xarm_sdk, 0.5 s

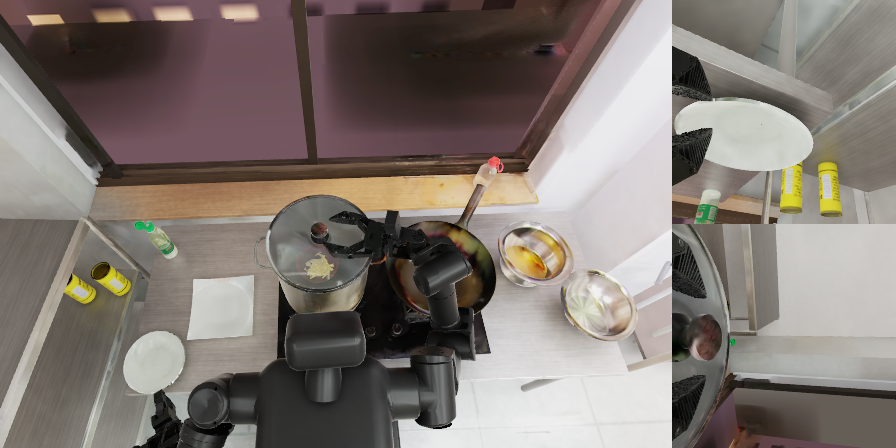R 421 -8 582, 29 95 -12, 96 -30 1, 71. L 89 559 89, 67 42 -62, 52 32 79, 27. Camera -111 -30 1524, 51 -1 -86, -4 -100 -1
right.set_servo_cartesian([421.1, -7.5, 582.1, 176.7, -82.9, 76.1])
right.set_gripper_position(635)
left.set_servo_cartesian([89.1, 559.1, 89.0, 128.1, -0.2, 121.9])
left.set_gripper_position(241)

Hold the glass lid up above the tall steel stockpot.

right.set_servo_cartesian([424.8, 1.1, 576.8, 176.8, -82.8, 75.9])
right.set_gripper_position(593)
left.set_servo_cartesian([89.1, 558.9, 89.0, 128.0, -0.2, 121.9])
left.set_gripper_position(250)
